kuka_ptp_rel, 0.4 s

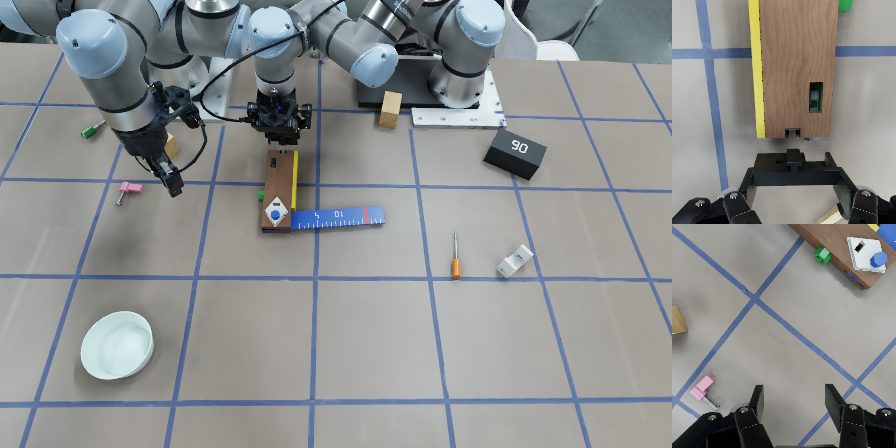R joints 84 -95 124 -119 -90 -136, 420 -286 152, 0 0 -100, 76 65 0, 59. L joints -137 -106 -118 -51 84 -46, 205 -85 55, -14 0 -99, 0 -100 0, 70. Camera 891 -2 803, -51 5 -86, 1 100 5

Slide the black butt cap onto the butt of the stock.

R: GRIP(59.4)
L: PTP_REL {A1 0.29, A2 -0.55, A3 0.22, A4 0.31, A5 0.03, A6 0.30}
L: GRIP(30.2)
